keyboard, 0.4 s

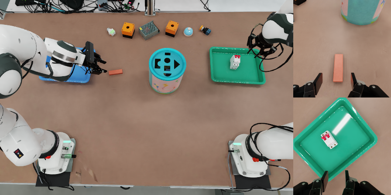R 539 781 543, 0 100 0, 72 0 -70, 38. L -276 934 564, 64 76 10, 15 0 -99, 61. Camera 1024, -2 93 36, 100 2 0

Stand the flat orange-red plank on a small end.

L> a5 f11 x1
